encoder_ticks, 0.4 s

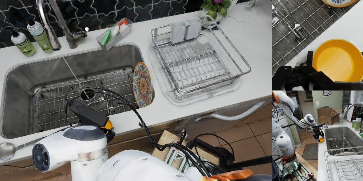R joints -9 -19 8 -158 -43 133 -62, 372 -116 23, 1 -56 -83, -100 -3 1, 74. Camera 136 -2 748, 25 -40 -88, -86 -51 -2
1941,1830,2139,254,1553,3556,1339,74

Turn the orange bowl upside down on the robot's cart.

1934,1819,2137,245,1550,3564,1328,88
